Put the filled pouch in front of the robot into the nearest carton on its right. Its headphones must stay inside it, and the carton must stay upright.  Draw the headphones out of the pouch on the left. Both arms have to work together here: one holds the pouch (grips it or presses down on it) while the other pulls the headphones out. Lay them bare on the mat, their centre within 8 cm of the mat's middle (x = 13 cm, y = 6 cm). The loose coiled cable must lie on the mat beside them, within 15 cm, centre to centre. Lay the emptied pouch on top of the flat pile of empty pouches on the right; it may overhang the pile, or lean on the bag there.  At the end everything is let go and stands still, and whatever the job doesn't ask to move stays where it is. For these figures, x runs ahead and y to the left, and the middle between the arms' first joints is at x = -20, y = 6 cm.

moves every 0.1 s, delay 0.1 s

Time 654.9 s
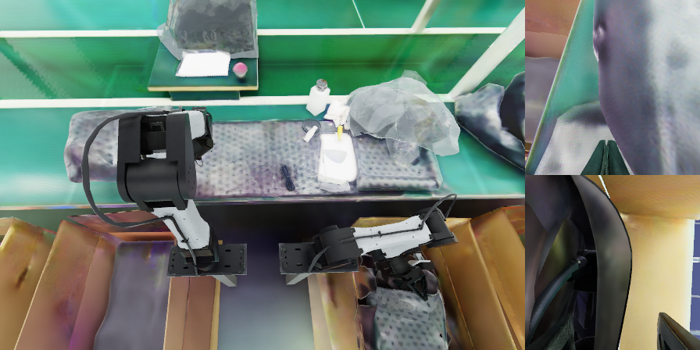C561 R636731257545517412506401484054 L425660338425566489483496598002

R519489528507488498500 L446478494489513518499
R516490522505491498500 L447479490487512517499
R512491515504494499500 L449481489485512516499
R508491509502497499500 L452483489485511514499
R507490507 L454487490486511512499
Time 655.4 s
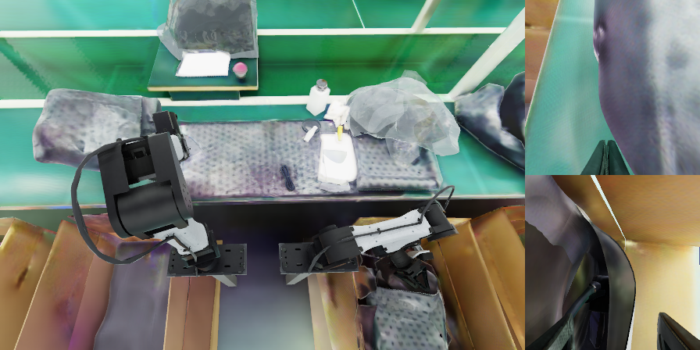C561 R640731264555523419507403478054 L405656340416554504499491600002

R506489506 L455490493487511510499
R506488505 L457493495489511508499
R505476506502495502500 L458496498490512506499
R503464508504491506500 L458502500491512504499
R505458509506488508500 L459505503492513503499
